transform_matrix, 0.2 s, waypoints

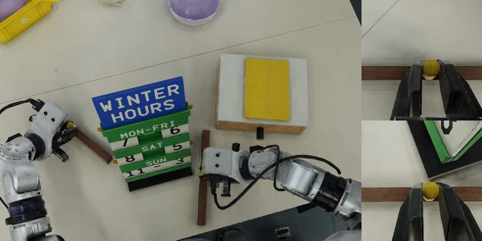R 239 -82 47, 22 68 -70, 95 -32 -1, 15. L 406 168 45, 43 -58 -69, -81 -59 0, 15. Camera 77 9 939, 30 -8 -95, -24 -97 0
right matrix: 0.229 0.949 0.217 0.239 0.666 -0.315 0.676 -0.082 0.710 -0.010 -0.704 0.047; gripper: 0.015
left matrix: 0.407 -0.806 0.430 0.406 -0.555 -0.592 -0.585 0.168 0.725 -0.001 -0.688 0.045; gripper: 0.015

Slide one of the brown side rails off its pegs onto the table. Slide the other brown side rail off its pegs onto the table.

right matrix: 0.235 0.946 0.222 0.240 0.670 -0.324 0.668 -0.087 0.704 -0.008 -0.710 0.045; gripper: 0.038
left matrix: 0.418 -0.798 0.433 0.406 -0.547 -0.602 -0.581 0.166 0.725 0.006 -0.689 0.041; gripper: 0.038
